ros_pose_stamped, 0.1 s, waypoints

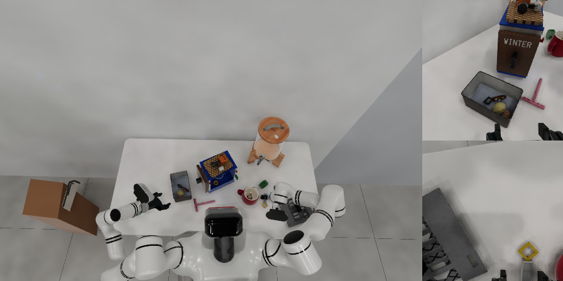R 313 -278 36, 25 -6 -97, 21 98 0, 49. L 285 268 160, 42 -49 -77, -76 -66 0, 62. Camera -93 44 1396, 50 -1 -87, -3 -100 0
right_pose: {position: {x: 0.3130, y: -0.2781, z: 0.0362}, orientation: {x: 0.104, y: 0.986, z: -0.015, w: 0.129}}
right_gripper: {position: 0.0494}
left_pose: {position: {x: 0.2854, y: 0.2679, z: 0.1600}, orientation: {x: 0.855, y: -0.390, z: 0.310, w: 0.143}}
left_gripper: {position: 0.0620}

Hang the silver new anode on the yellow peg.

right_pose: {position: {x: 0.3142, y: -0.2794, z: 0.0247}, orientation: {x: 0.102, y: 0.987, z: -0.012, w: 0.124}}
right_gripper: {position: 0.0503}
left_pose: {position: {x: 0.2854, y: 0.2679, z: 0.1600}, orientation: {x: 0.854, y: -0.388, z: 0.314, w: 0.144}}
